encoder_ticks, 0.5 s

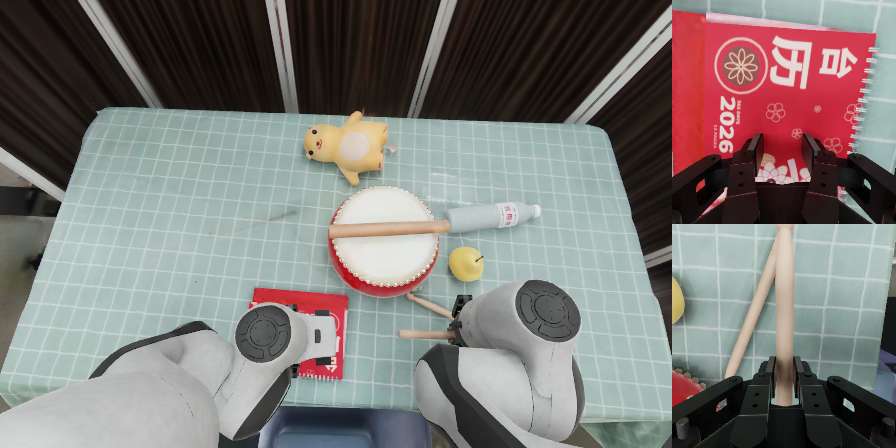R joints -2 -8 5 -166 1 158 43, 344 -233 98, 0 -1 -100, -100 -8 0, 15. L joints -34 8 3 -166 -6 176 12, 302 80 29, 3 -2 -100, -99 -14 -3, 36. Camera 262 -3 827, 36 3 -93, 11 -99 1
2031,1954,2103,156,2059,3843,2535,15,1664,2139,2080,162,1979,4050,2183,36

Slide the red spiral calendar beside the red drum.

2031,1954,2103,156,2059,3843,2535,0,1557,2197,2086,222,1984,4021,2058,36
